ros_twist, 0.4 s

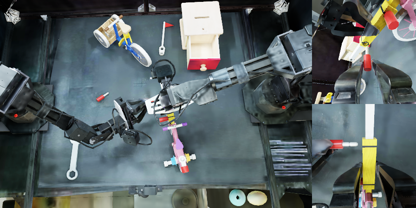R -47 -71 113, 19 4 -98, 22 -97 1, 21. L -27 1 108, 51 -84 -17, -47 -11 -87, 13. Camera -290 -27 914, 30 0 -95, -3 -100 -1

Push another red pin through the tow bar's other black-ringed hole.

right_twist: {linear: {x: 0.000, y: 0.000, z: 0.000}, angular: {x: 0.00, y: 0.00, z: 0.00}}
right_gripper: {position: 0.000}
left_twist: {linear: {x: 0.000, y: -0.007, z: 0.000}, angular: {x: 0.00, y: 0.00, z: 0.00}}
left_gripper: {position: 0.000}
